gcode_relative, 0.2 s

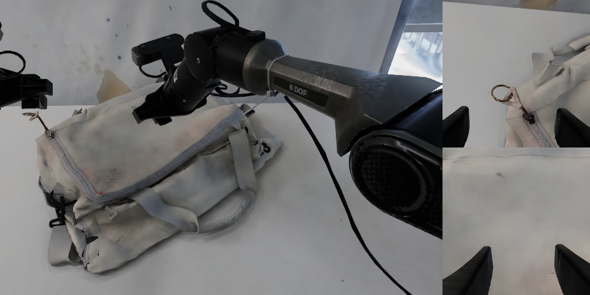R 479 74 176, 54 42 -73, 65 -76 4, 49. L 448 323 215, 67 10 -74, 10 -99 -4, 69. Camera -5 -26 484, 77 0 -64, 0 -100 -1

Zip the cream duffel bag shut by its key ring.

T1 G91 G1 X0.0 Y0.0 Z0.0 A0.0 B0.0 C0.0 S49.5
T2 G91 G1 X0.3 Y0.1 Z0.3 A0.0 B0.0 C0.0 S70.1
